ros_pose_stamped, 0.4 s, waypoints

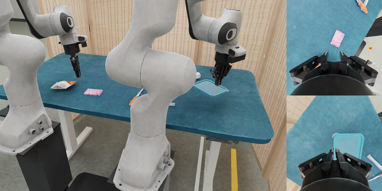R 494 -441 101, 1 1 -100, -80 60 0, 7. L 349 255 100, -11 -20 -97, -81 -54 21, 43. Camera -536 -428 576, 82 30 -50, 34 -94 0
right_pose: {position: {x: 0.4935, y: -0.4414, z: 0.1006}, orientation: {x: -0.447, y: 0.894, z: 0.004, w: 0.008}}
right_gripper: {position: 0.0072}
left_pose: {position: {x: 0.3493, y: 0.2548, z: 0.1005}, orientation: {x: 0.879, y: -0.463, z: -0.002, w: 0.116}}
left_gripper: {position: 0.0434}

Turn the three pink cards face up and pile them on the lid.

right_pose: {position: {x: 0.4536, y: -0.3385, z: 0.1102}, orientation: {x: -0.520, y: 0.854, z: 0.001, w: -0.003}}
right_gripper: {position: 0.0000}
left_pose: {position: {x: 0.3554, y: 0.1713, z: 0.0482}, orientation: {x: 0.773, y: -0.634, z: -0.001, w: 0.009}}
left_gripper: {position: 0.0848}
